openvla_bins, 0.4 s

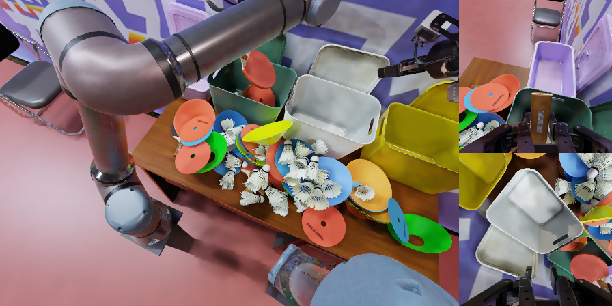R 414 -215 556, -22 -18 96, -94 28 -17, 29. L 25 -357 732, -47 27 84, 23 -88 41, 31. Camera 804, 1 -47 -88

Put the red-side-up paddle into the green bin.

128 128 128 128 128 128 85 138 162 202 125 134 148 0
